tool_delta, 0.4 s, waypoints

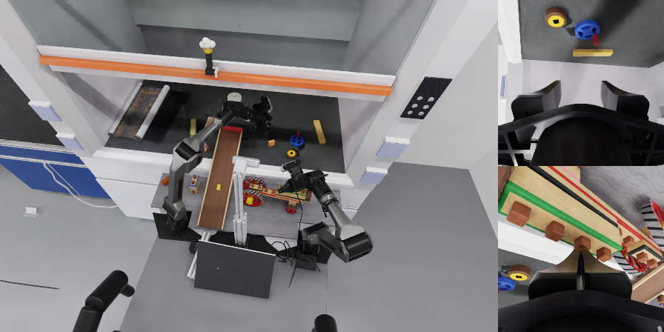R 180 1003 609, -24 88 41, -90 -3 -44, 0. L 106 888 863, 72 64 26, -25 -10 96, 52. Camera 1108, 1 82 58, 100 -1 0

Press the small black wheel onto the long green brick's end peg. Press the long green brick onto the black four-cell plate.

R513501507499505501500 L500500500500500500501
